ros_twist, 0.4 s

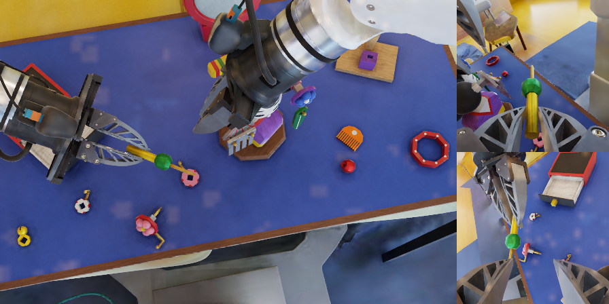R 337 19 452, -10 67 -73, 86 -32 -41, 37. L 321 121 409, -32 -80 -51, -81 50 -29, 11. Camera 78 31 1036, 34 -5 -94, -15 -99 0

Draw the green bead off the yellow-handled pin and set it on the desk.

right_twist: {linear: {x: -0.032, y: 0.050, z: -0.020}, angular: {x: -0.04, y: 0.14, z: -0.09}}
right_gripper: {position: 0.032}
left_twist: {linear: {x: 0.000, y: 0.000, z: 0.000}, angular: {x: 0.00, y: 0.00, z: 0.00}}
left_gripper: {position: 0.000}
